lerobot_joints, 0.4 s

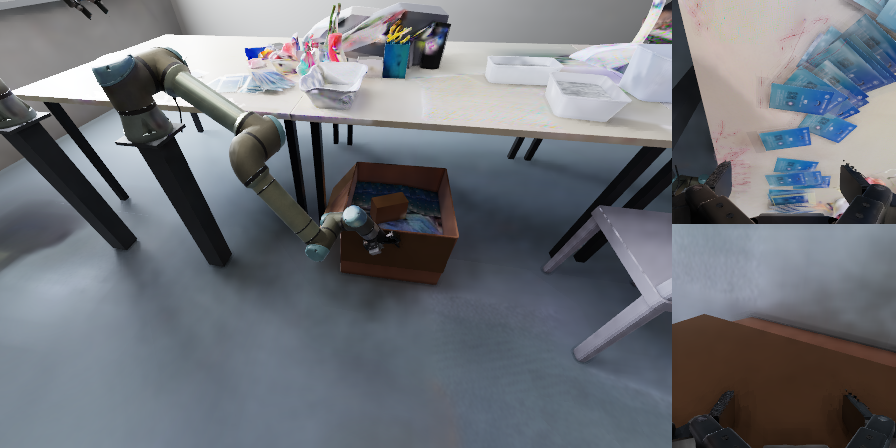R joints -14 25 22 -163 -67 -108, 26 -1188 -471, 28 -48 -83, -10 85 -52, 87. L joints 63 -100 119 -128 -121 56, 416 93 274, 3 -57 -82, 100 6 0, 87. Camera -739 -1131 450, 68 15 -72, 20 -98 -2
{"right_j1.pos": -14.0, "right_j2.pos": 24.8, "right_j3.pos": 22.0, "right_j4.pos": -163.1, "right_j5.pos": -67.4, "right_j6.pos": -108.2, "right_grip.pos": 100, "left_j1.pos": 63.5, "left_j2.pos": -99.9, "left_j3.pos": 118.9, "left_j4.pos": -128.5, "left_j5.pos": -120.6, "left_j6.pos": 55.6, "left_grip.pos": 100}

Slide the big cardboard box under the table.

{"right_j1.pos": -14.4, "right_j2.pos": 25.3, "right_j3.pos": 21.7, "right_j4.pos": -163.0, "right_j5.pos": -67.3, "right_j6.pos": -108.5, "right_grip.pos": 100, "left_j1.pos": 63.5, "left_j2.pos": -99.9, "left_j3.pos": 118.9, "left_j4.pos": -128.5, "left_j5.pos": -120.6, "left_j6.pos": 55.6, "left_grip.pos": 100}
